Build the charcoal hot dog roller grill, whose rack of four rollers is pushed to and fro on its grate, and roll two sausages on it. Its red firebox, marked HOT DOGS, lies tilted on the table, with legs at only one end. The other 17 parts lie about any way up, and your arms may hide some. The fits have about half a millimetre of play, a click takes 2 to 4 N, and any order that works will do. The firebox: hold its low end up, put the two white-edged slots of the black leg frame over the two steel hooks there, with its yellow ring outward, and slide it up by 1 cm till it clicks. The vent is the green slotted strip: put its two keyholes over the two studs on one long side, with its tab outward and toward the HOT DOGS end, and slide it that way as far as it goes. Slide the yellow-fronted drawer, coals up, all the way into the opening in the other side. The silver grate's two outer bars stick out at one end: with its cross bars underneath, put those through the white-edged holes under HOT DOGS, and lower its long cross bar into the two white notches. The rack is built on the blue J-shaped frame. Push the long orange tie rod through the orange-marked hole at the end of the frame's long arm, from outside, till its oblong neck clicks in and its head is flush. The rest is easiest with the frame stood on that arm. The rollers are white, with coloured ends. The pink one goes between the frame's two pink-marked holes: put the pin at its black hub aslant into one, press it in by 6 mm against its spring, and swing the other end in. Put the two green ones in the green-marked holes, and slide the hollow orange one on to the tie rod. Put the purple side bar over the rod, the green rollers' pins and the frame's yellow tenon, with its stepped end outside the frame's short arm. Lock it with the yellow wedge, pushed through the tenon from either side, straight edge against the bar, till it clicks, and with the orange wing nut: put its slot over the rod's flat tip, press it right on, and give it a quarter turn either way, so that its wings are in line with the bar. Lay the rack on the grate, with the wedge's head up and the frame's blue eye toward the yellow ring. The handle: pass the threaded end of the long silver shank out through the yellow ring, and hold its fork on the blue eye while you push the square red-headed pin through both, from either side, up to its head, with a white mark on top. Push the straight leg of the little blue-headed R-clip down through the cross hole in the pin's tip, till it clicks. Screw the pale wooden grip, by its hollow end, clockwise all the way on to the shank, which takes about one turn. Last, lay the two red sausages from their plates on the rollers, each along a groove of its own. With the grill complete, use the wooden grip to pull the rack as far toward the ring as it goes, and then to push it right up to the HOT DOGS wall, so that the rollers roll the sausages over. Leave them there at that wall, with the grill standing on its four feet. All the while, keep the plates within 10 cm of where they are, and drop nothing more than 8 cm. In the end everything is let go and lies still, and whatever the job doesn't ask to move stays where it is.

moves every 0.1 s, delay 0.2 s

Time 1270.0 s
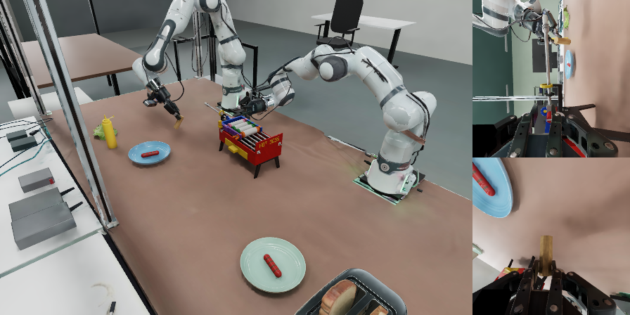C534 R427675608563570466511536593024e455544683 L497663598419500441500600500024e610591561

R488494504509513473490
R487494505509512474490
R486493506509511475490
R487495506509509477490
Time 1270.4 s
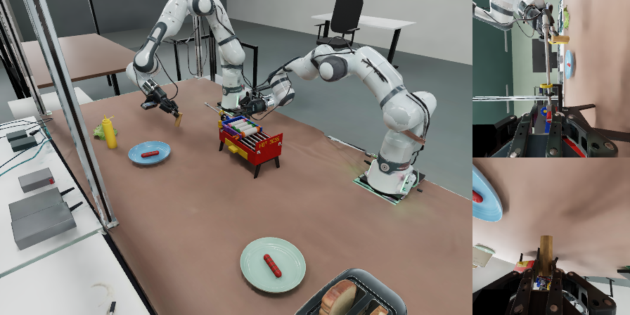C534 R426671609573557463529523593024e448548683 L497663598419500441500600500024e610591561

R488497506509508479490
R489507505507507482490
R490516504506506485490
R493526502504504489490
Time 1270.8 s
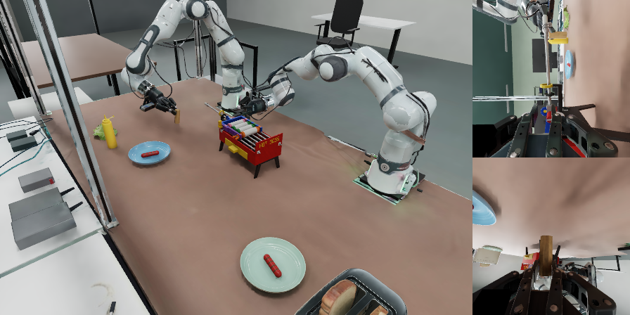C534 R423668612580545462539509592024e442553683 L497663598419500441500600500024e610591561

R495531500503503491490
R496529499502503493490
R496527499502502495490
R495524499502502496490
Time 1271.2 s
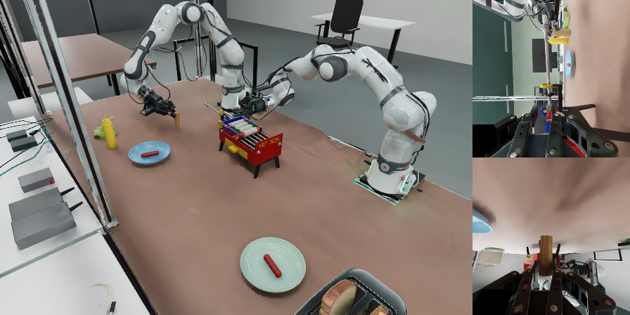C534 R422673613583540461541504591024e436558683 L497663598419500441500600500024e610591561

R494521499502502497490
R495520500501502498490
R495518500
R496518501
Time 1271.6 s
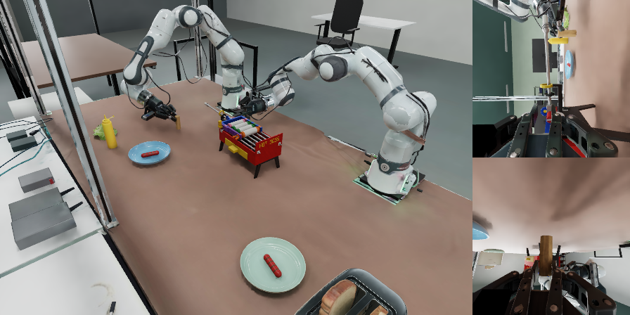C534 R422678613584538461542502591024e433562682 L497663598419500441500600500024e610591561

R496518501
R496519501
R496518501
R497516501
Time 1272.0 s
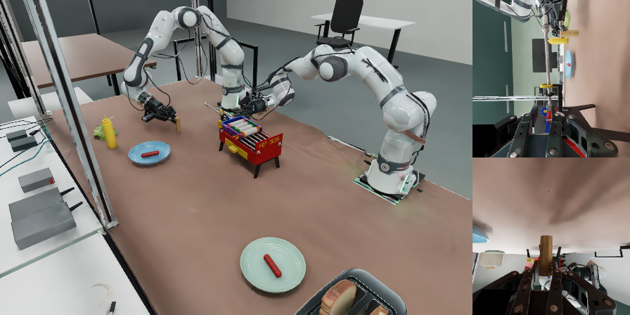C534 R422680613584538460542501591024e432564681 L497663598419500441500600500024e610591561

R497513501
R497512501
R497511501
R497511501
